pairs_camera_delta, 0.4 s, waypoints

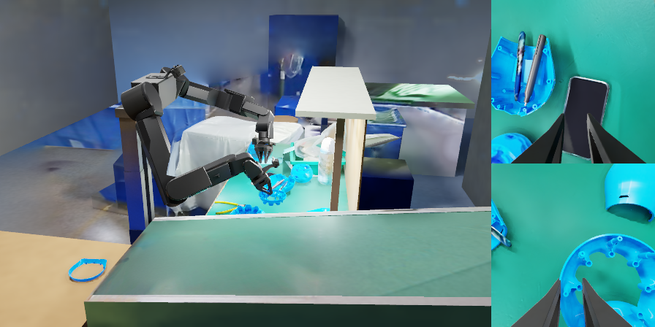R 98 114 1788, 56 72 41, 21 36 -91, 22. L 84 -12 2076, -4 100 -6, -88 -1 47, 24. Camera 818, 0 -94 -34

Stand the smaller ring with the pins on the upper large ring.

R: position x=-63 y=+7 z=-29 rotation rx=-0.1 ry=+3.7 rz=+1.3 grip=-22 | L: position x=+0 y=+0 z=+0 rotation rx=+0.0 ry=+0.0 rz=+0.1 grip=+1
